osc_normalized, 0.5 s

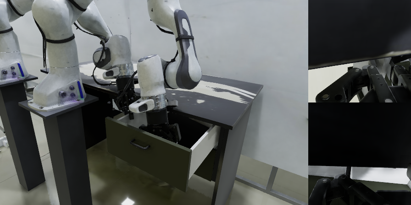R 63 -690 207, -7 -25 -97, 30 -93 22, 86. L 113 -490 269, -24 -35 -91, 9 -94 34, 20. Camera -475 -1017 665, 76 52 -39, 57 -82 3

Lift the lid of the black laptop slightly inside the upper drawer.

[-0.084, 0.009, -0.004, -0.003, 0.024, -0.003, -0.96, 0.000, 0.000, 0.000, 0.000, 0.000, 0.000, 1.00]
